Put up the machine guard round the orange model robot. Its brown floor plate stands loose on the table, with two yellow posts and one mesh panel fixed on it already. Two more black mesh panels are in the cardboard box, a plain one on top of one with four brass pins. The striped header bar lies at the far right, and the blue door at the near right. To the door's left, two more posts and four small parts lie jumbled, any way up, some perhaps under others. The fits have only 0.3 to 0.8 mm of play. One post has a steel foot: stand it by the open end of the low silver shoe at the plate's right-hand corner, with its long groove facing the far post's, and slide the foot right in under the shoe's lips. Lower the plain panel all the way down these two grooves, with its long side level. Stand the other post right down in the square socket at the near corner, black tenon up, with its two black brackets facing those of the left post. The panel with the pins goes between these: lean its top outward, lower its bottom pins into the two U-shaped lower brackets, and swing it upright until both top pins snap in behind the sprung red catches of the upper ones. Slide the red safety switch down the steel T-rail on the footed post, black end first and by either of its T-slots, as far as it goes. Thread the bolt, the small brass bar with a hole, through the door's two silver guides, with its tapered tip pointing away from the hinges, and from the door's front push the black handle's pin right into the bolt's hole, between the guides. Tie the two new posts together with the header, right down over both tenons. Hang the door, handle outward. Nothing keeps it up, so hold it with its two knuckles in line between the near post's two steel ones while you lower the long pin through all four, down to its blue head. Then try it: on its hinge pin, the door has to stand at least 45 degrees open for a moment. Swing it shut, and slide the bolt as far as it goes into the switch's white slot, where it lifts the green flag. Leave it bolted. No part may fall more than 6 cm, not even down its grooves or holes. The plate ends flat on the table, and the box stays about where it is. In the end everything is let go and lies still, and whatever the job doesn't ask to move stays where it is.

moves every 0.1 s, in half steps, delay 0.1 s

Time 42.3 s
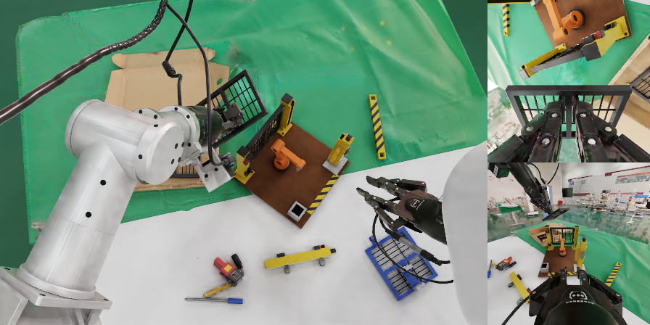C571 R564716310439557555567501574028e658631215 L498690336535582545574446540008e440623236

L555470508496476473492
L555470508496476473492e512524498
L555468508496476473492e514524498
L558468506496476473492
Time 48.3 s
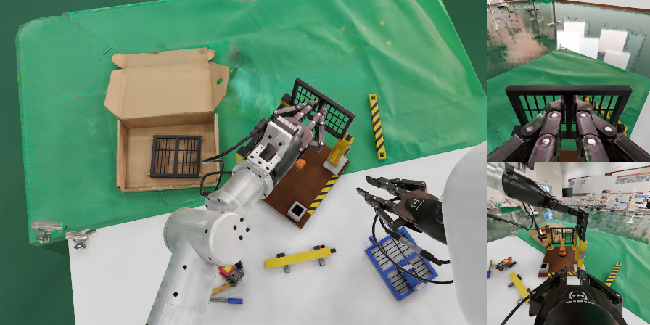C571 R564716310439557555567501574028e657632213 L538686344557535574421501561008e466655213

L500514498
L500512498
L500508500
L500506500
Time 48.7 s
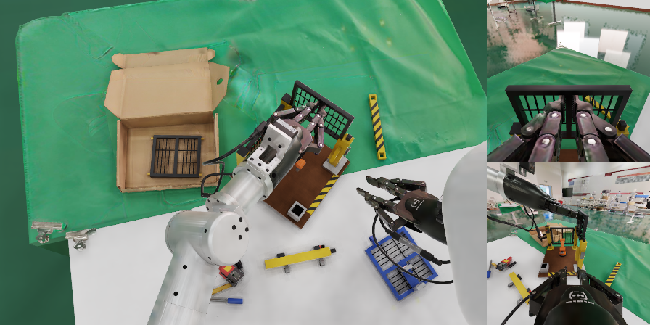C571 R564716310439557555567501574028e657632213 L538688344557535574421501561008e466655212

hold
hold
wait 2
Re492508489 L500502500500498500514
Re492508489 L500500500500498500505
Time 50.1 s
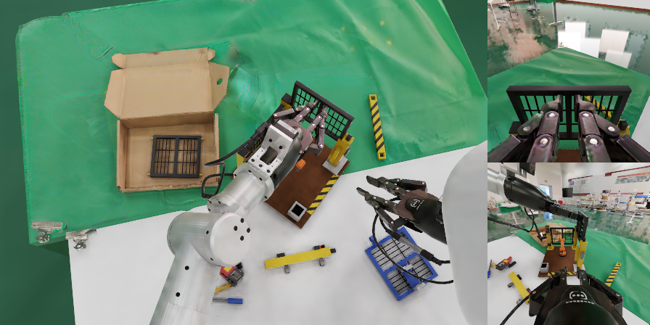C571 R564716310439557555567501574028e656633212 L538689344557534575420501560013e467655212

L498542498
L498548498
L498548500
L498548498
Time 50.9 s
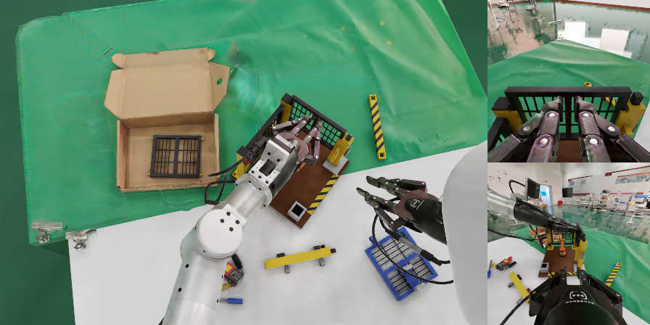C571 R564716310439557555567501574028e656633212 L539705344557534575420501560013e473658212

L498526498
L498522500
L498520500
L498518498
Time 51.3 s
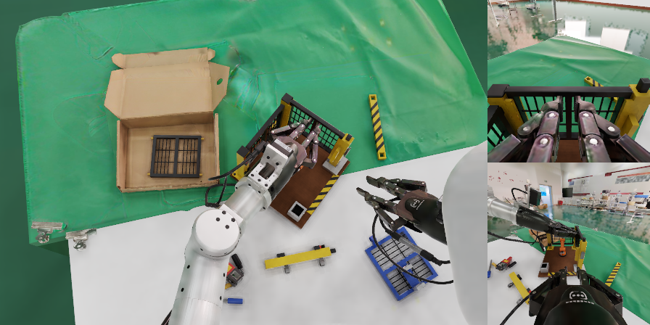C571 R564716310439557555567501574028e656633212 L538709344557535575420501560013e476659213

L498512498
L500512498
L500512500
L500512500
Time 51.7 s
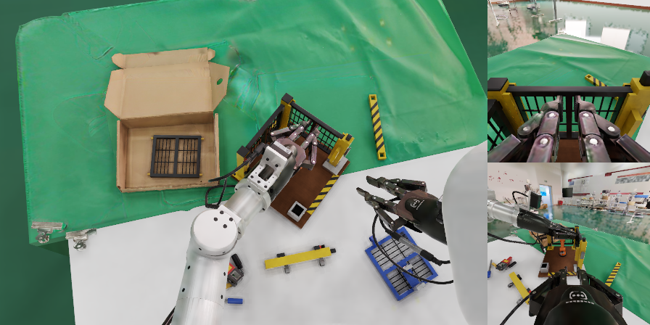C571 R564716310439557555567501574028e656633212 L538711344557535575420501560013e477659213

L498510500
L500510500
L500506498
hold
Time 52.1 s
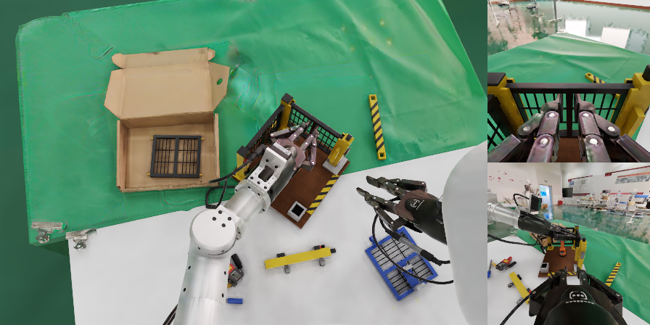C571 R564716310439557555567501574028e656633212 L538712344557535575420501560013e478659213

hold
L498504498
L498504498
L498504498
L498504500
hold
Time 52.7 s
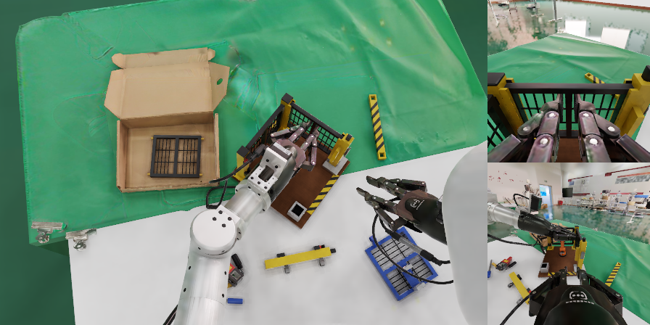C571 R564716310439557555567501574028e656633212 L538713344557535575420501560013e478659213

hold
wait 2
Re493506491 L495496493
Re493506491 L488492484
L478488470
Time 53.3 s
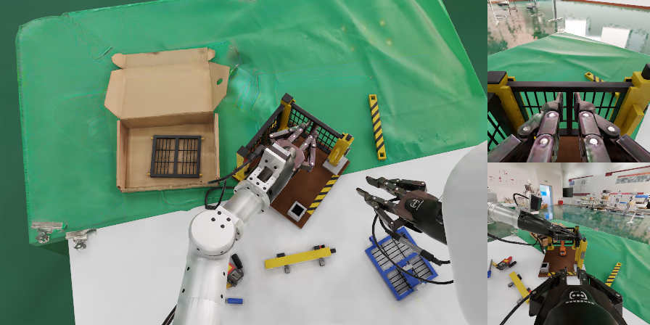C571 R564716310439557555567501574028e655633211 L537712343557535575420501560013e477659212

L473484462
L481476463492502501529
L492470471484502500529
L506462485484506502520
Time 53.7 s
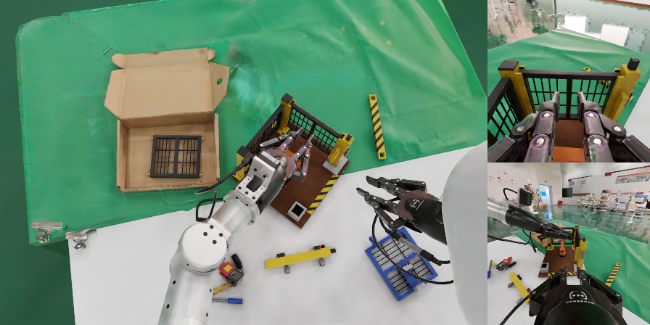C571 R564716310439557555567501574028e655634211 L532708336557540572420506559036e468656208

L513470494488506500505
L516464498482504501500
L518468488469508502500
L520456489469512504500
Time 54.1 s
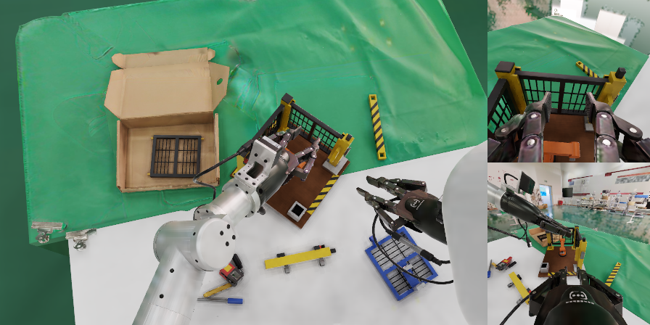C571 R564716310439557555567501574028e655634211 L535704333559552561422518560041e459650215

L514464486475516508500
L516476474476522511500
L511492467480524515500
L505502464481524517500
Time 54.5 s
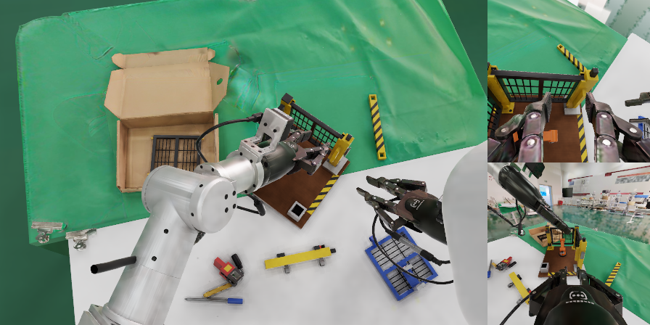C571 R564716310439557555567501574028e655634211 L537700328562565544428524565041e455645227

L507516453485524518500
L505526450491524521500
L505536442492526525500
L507536440494526525500
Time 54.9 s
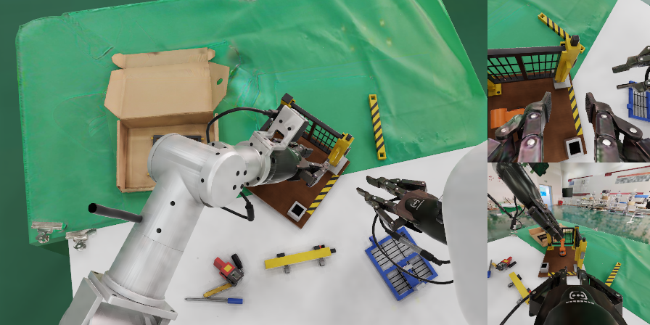C571 R564716310439557555567501574028e655634211 L537706316555579525438519576041e455641237

L508522463498516514500
L508524461498516514500
L504536448497522522500
L508524459496516516500
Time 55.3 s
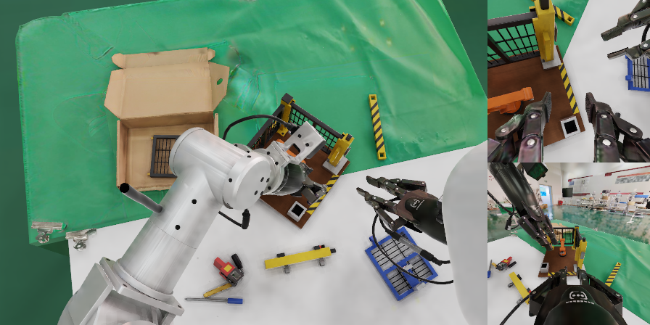C571 R564716310439557555567501574028e655634211 L537712307546587516447513584041e457640240

L506524462498514516500
L501536452497518522500
L508528457496516516500
L506528458498514516500
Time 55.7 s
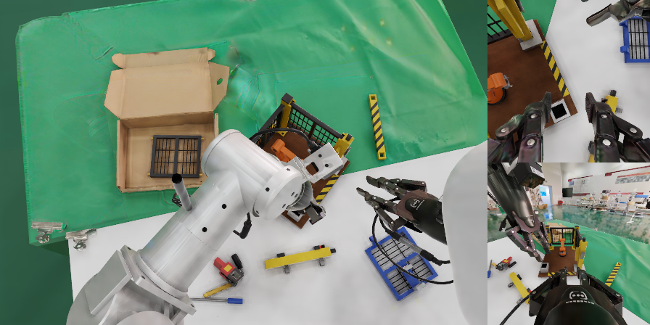C571 R564716310439557555567501574028e655634211 L537718299536593509454509588041e461641244

L501538450499516522500
L507530453497516518500
L507532453497516518500e518492527
L501540450497518522500e524494530
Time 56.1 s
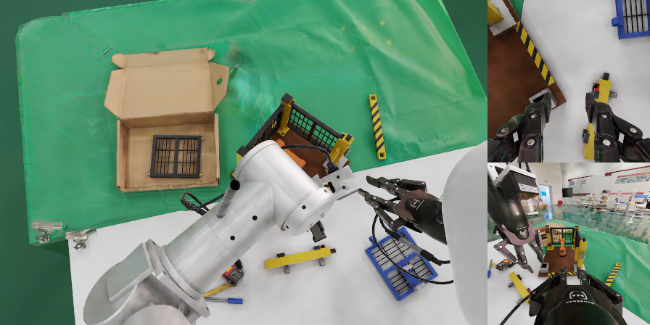C571 R564716310439557555567501574028e655634211 L536725290523597505461504592041e465642246

L502532458497516518500
L501526464498512516500
L501526466498512516500
L505524464498510514500
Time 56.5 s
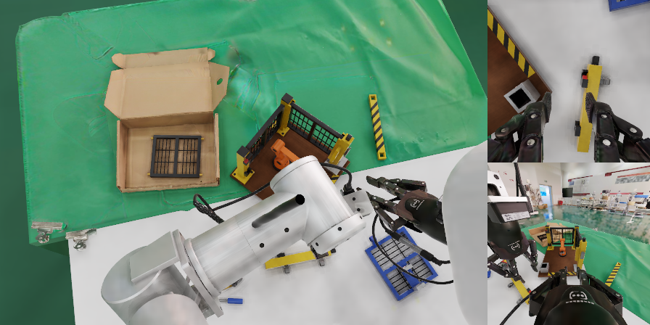C571 R564716310439557555567501574028e655634211 L536731283512599502470501595041e469642250

L502520472499508510500
L502518476497508508500
L500510486497504506500
L504508488499504504500
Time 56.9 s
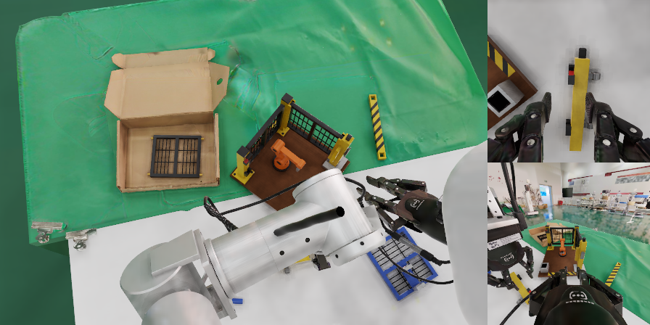C571 R564716310439557555567501574028e655634211 L536735278505600501475501597041e474644251

L502508488499504504500
L502510484499504504500e518514490
L502508488499502504500e518516488
L506508485497502504500
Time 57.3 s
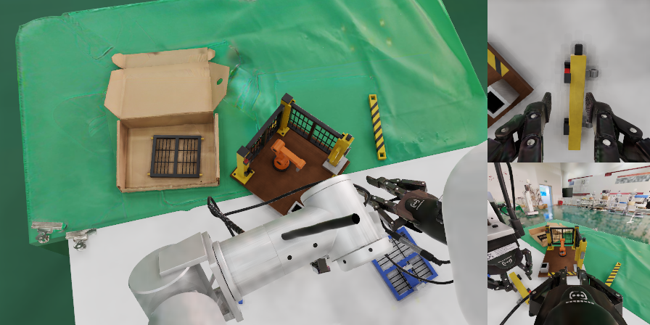C571 R564716310439557555567501574028e655634211 L536736276501600500477500597041e476645250

L504508488
L503506490500504502500
L503504492
L505500497
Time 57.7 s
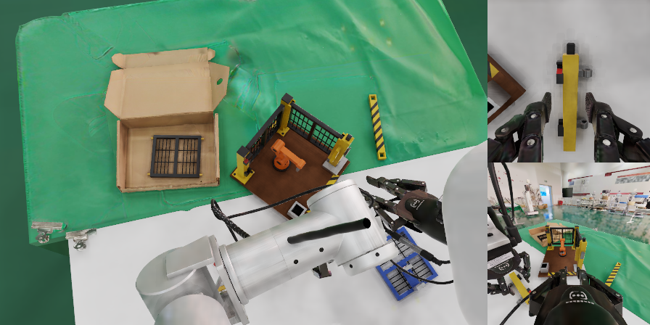C571 R564716310439557555567501574028e655634211 L536737275500600500479500598041e478646250

hold
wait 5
L500504500
L500506500
L500510500
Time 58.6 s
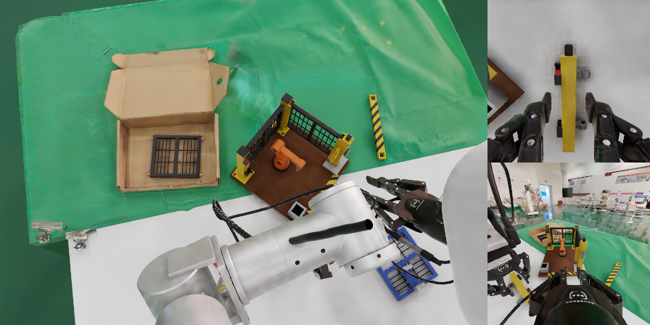C571 R564716310439557555567501574028e655634211 L536738275500600500479500598041e478646250

L500512500
L500512500
L500512500
L500512500498498500500e510512487
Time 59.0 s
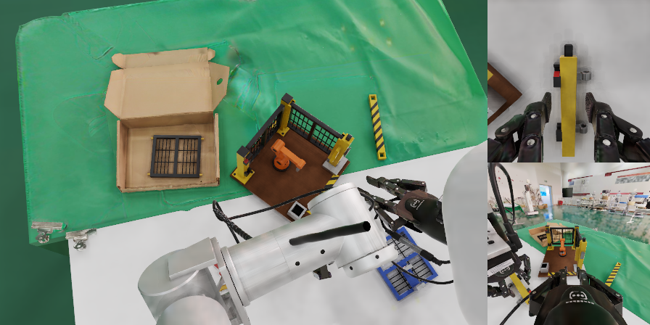C571 R564716310439557555567501574028e655634211 L536740274500600500479500598041e478647249

L500512500e510514485
L500512498
L500512500
L502510502
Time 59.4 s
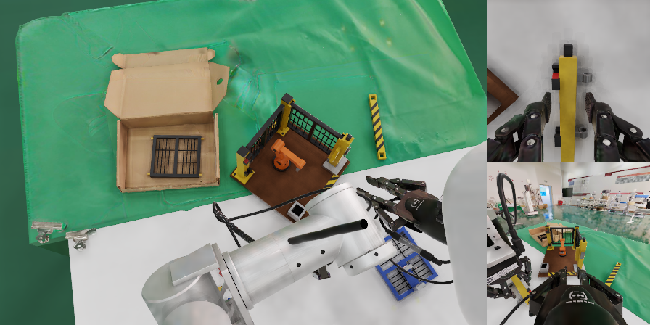C571 R564716310439557555567501574028e655634211 L536742274500600499478501598041e479649247

L500510500
L500512500
L500510500
L500508502e508510487
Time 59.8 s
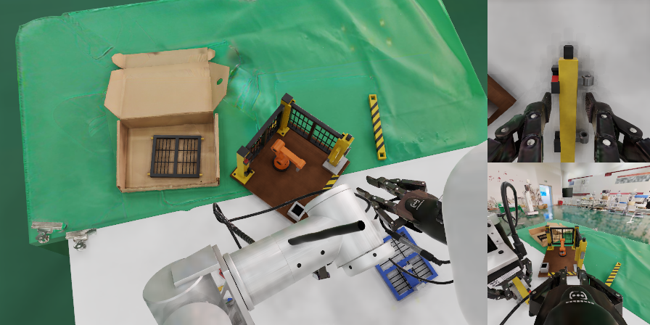C571 R564716310439557555567501574028e655634211 L536744274500600499478501598041e480649246

L500506502e508510487
L501504496498500500460
L500502500500500500460
L500500502500500500471
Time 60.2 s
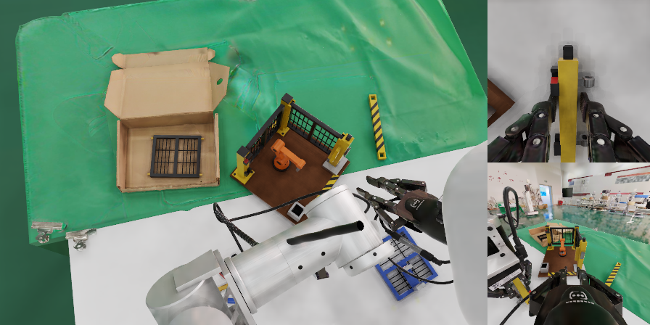C571 R564716310439557555567501574028e655634211 L536745274500600499479501598020e481650245

L500500502500500500481
L500500502500500500481
L500500502500500500481
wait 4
L500490500
L500480500
L490462499498500498490
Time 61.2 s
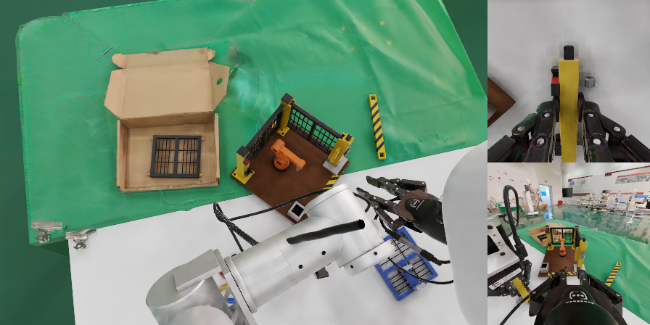C571 R564716310439557555567501574028e655634211 L536743274500600499479501598020e479650245

L478448499497500495490
L447436504495502491490
L427428503492504485490
L408426507490504484490e383430499
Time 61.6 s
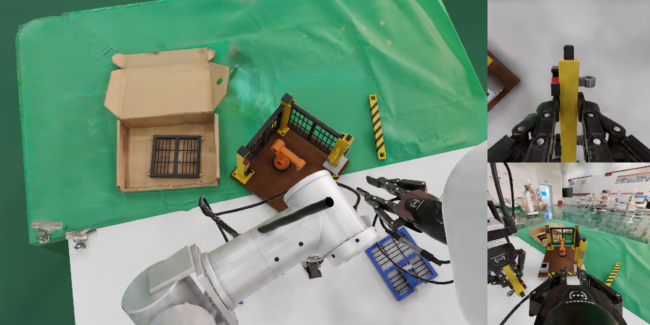C571 R564716310439557555567501574028e655634211 L527731273507600493482508598020e468644245

L410424509490504484490e385416497
L412430519498498484490
L427438517501494482490
L449450515503488480490
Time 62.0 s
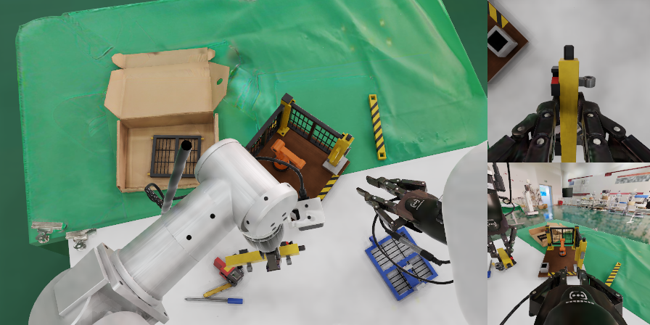C571 R564716310439557555567501574028e655634211 L511717273520597487485516597020e448631240

L466460523509482477490e430442439
L481468519514480476490e434442424
L481474519516476476490
L491478517514476474490
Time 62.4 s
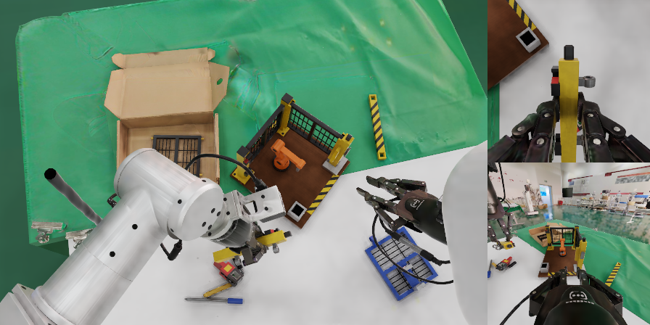C571 R564716310439557555567501574028e655634211 L508709278539592500473511596020e436621226

L491482517514476476490
L502486516516478476490
L506490513516478474490
L508494511514478474490
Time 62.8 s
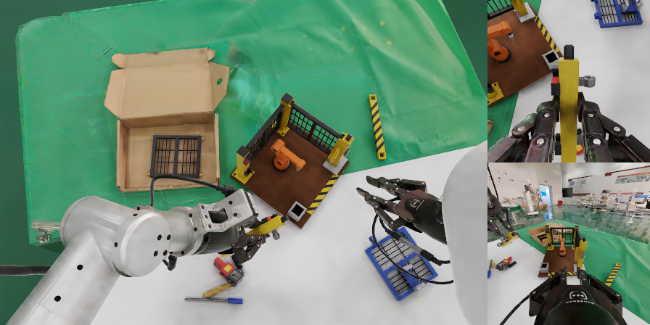C571 R564716310439557555567501574028e655634211 L509705283556581519460506592020e430614210

L506498513514476476490
L508498513516476476490
L508502511516478476490
L513506510516480476490
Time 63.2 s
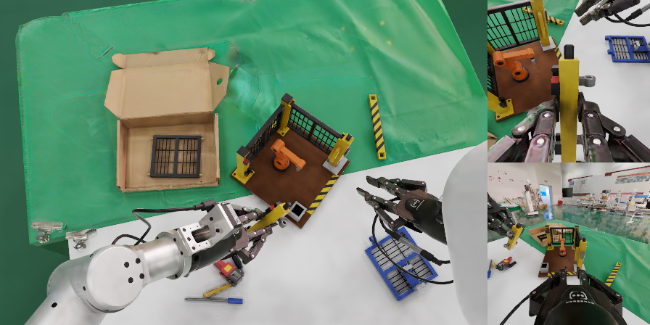C571 R564716310439557555567501574028e655634211 L512702288564567536449503586020e429610201

L516510513516480476490
L525512512518480474490
L528512514520480475490
L534512515520482475490
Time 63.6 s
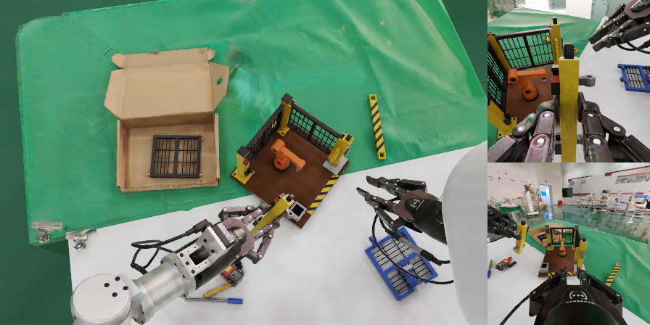C571 R564716310439557555567501574028e655634211 L516702292569548554438500579020e436620192

L534510519520482475490
L533508521522480473490
L529508520522482475490e607586475
L516508513513488484490
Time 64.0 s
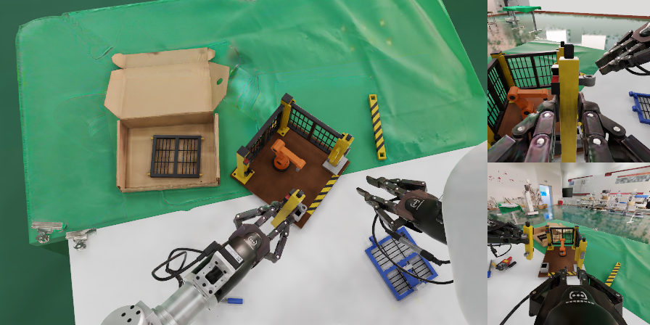C571 R564716310439557555567501574028e655634211 L525704296568523570428499570020e455641182

L512504514510490487490
L514500514512492488490
L517502511510492487490
L510500512510494489490
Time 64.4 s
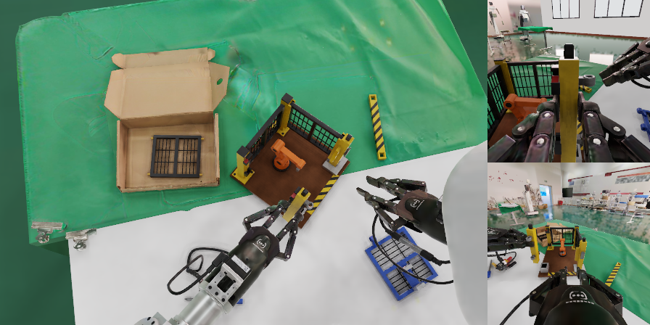C571 R564716310439557555567501574028e655634211 L527705298565513575425500566020e466649182

L509500509507496491490
L507498509507494493490
L509498507507494493490
L511498508505496491490
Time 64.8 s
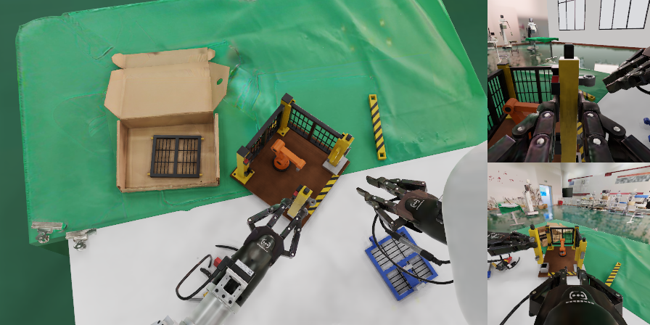C571 R564716310439557555567501574028e655634211 L529706300563505578422500563020e473653185

L507498509505496493490
L503498505
hold
L500494502
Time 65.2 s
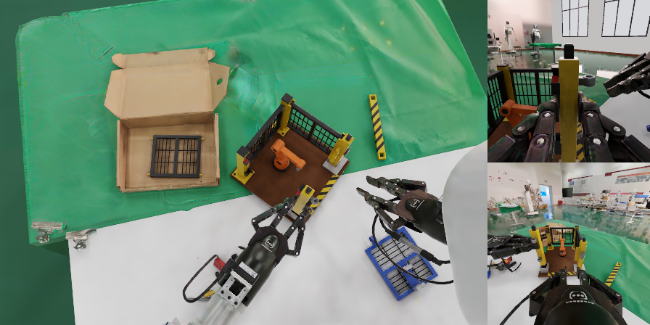C571 R564716310439557555567501574028e655634211 L530706301561501579421501561020e476655187

L502494502
L502494502
L500496500
hold
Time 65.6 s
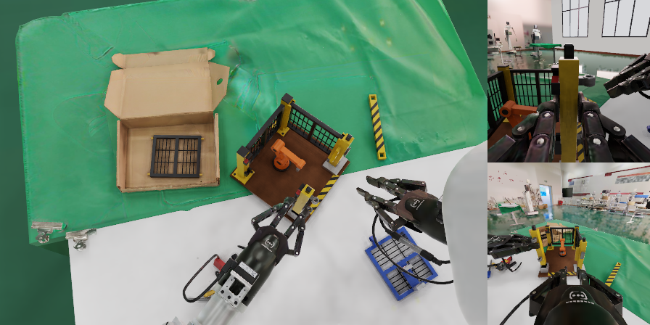C571 R564716310439557555567501574028e655634211 L530706301561501579421501561020e476655187

hold
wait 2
L500504500
L500508500
L502510500
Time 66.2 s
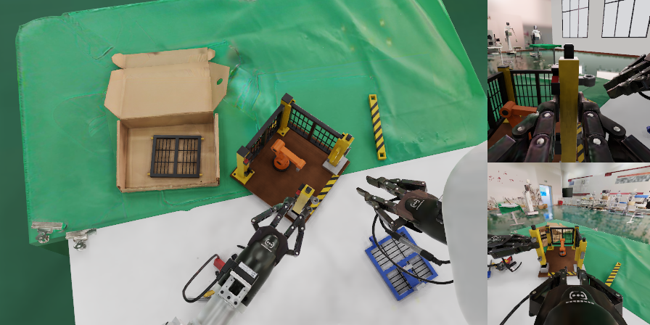C571 R564716310439557555567501574028e655634211 L530706301561501579421501561020e477656188

L502512500498502500490
L502512500
L502512500
L502512498
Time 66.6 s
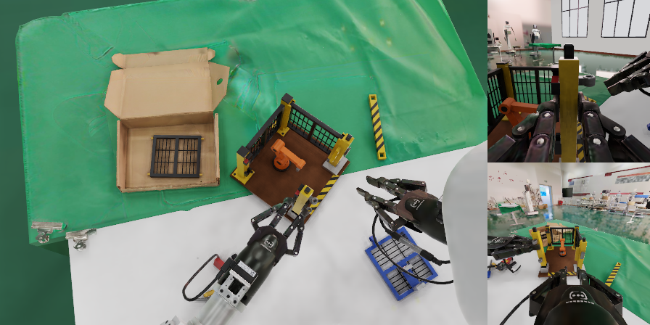C571 R564716310439557555567501574028e655634211 L530708301561501579421502561020e477656189

L502508498
L502508500
L504508501
L504508501
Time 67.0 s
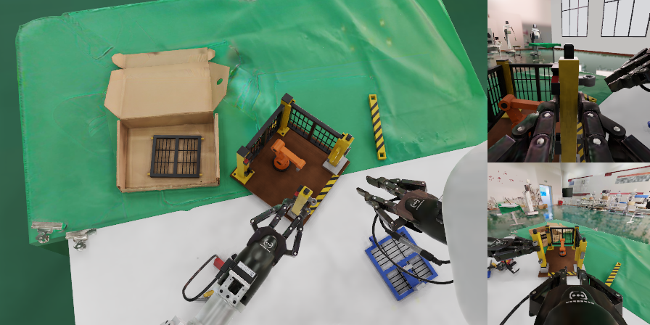C571 R564716310439557555567501574028e655634211 L530709301561501579421502561020e477657191

L502508498
L502508498
L502508500
L502508500
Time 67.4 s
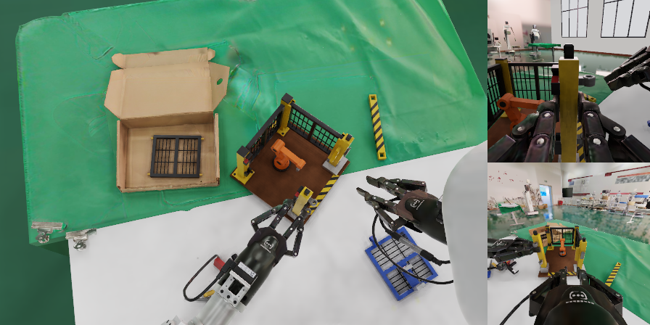C571 R564716310439557555567501574028e655634211 L530710301562501579421502562020e478657192

L502504500
hold
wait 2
L500506500500500500508
L500508500
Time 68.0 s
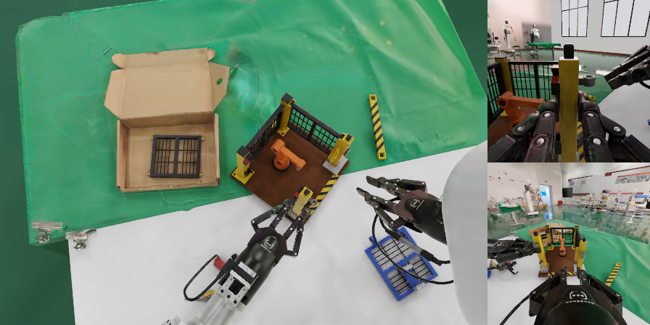C571 R564716310439557555567501574028e655634211 L530711301562501579421502562020e478657192

L500510500
L500512500
L500512500
L500506500
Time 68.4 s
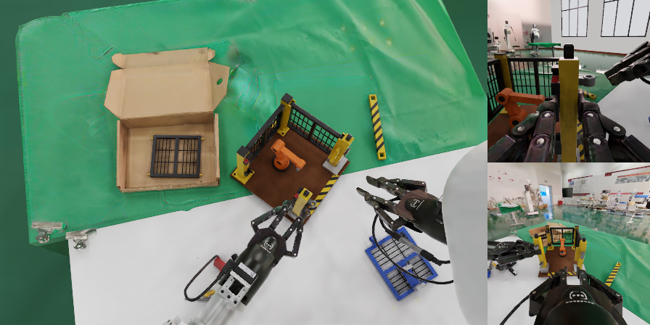C571 R564716310439557555567501574028e655634211 L530713301562501579421502562020e479658195

L500508500
L500510500
L500512500
L500510500
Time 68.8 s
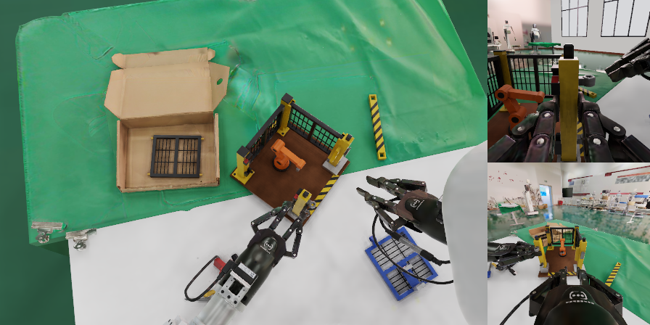C571 R564716310439557555567501574028e655634211 L530715301562501579421502562020e480659197

L500510500
L500508500
L500506500
L500504500
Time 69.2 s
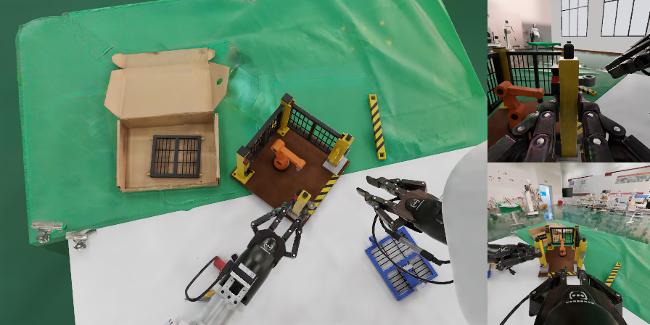C571 R564716310439557555567501574028e655634211 L530716301562501579421502562020e480659199

L500506500
L500504500
L500504500
L500504500
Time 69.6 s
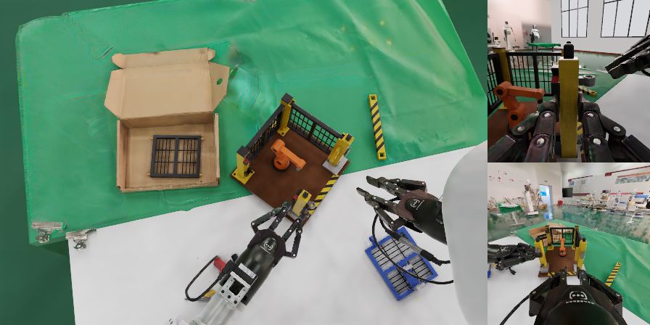C571 R564716310439557555567501574028e655634209 L530716301562501579421502562020e480660200

L498504498
L498504498
L500504500
L500504500
L498504498
L498504500
hold
R487482480 L500504500500500500514
R476464458 L500504500500500500508
R477470466e474506446 L502496500
R479498465e471510453 L499492494
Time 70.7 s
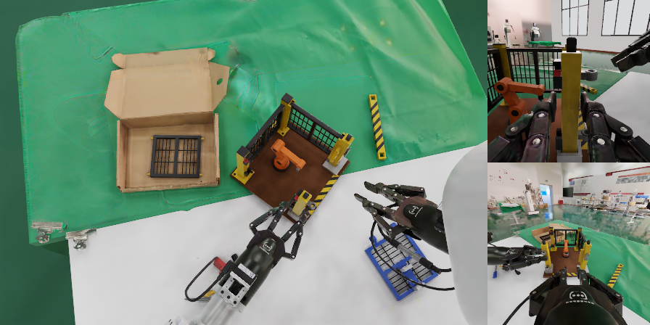C571 R561712305439557555567501574028e652634204 L530718301561502579421502561029e480660201

R472518453 L492494487
R468526443 L486498484
R471538451498502500500 L473500476
R478552458 L463498464
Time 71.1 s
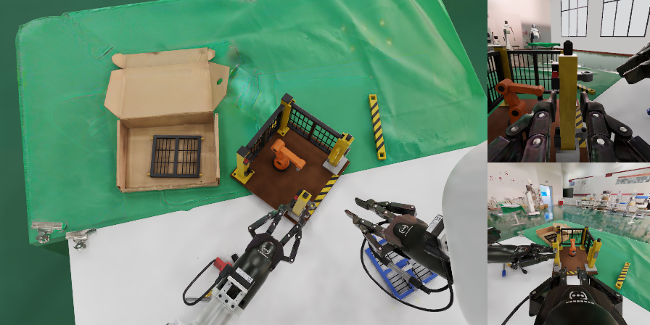C571 R556715296439557555567500574028e647635196 L529717298562501579422502562028e479659199

R487536476e503502508 L448490480497500506492e466482459
R495514491e508500511 L439480503496500512492
L440468525498500514495
L444466534498500512500
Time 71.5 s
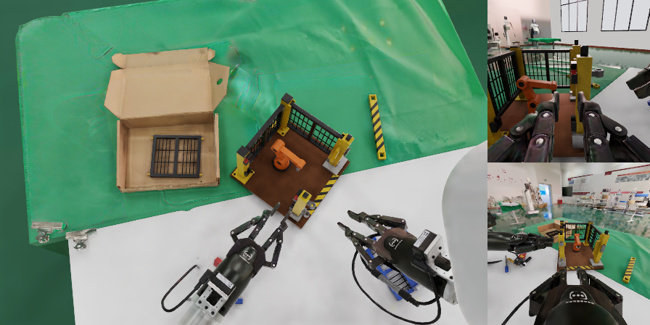C571 R554721292440557555568501573028e646636195 L517714297562507578421499562021e471655192

L446464539498500512500
L466476523499500508500
L466476523499502508500
L455476532497502510500
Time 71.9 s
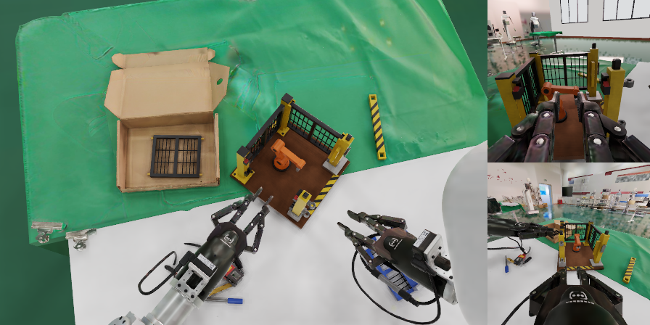C571 R554721292440557555568501573028e646636195 L509709303561512578422496562021e463650190

L443468542498502514500
L465476529499500508500
L466476527499500508500
L455474534497500510500
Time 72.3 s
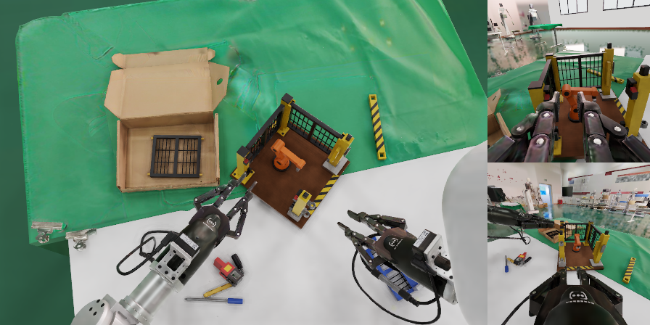C571 R554721292440557555568501573028e646636195 L500704310561518577422493562021e456645191

L443466542498502514500
L466476527499502510500
L464478527499502508500
L455476532497502510500
